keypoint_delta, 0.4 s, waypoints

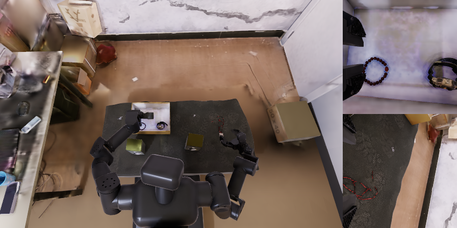R 403 1263 329, -35 58 73, 90 -1 44, 82. L -243 1352 446, 0 99 15, 3 15 -99, 31. Camera 1437, 1 94 35, 100 -1 0

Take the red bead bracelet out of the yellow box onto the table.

L501569500501499503502501494
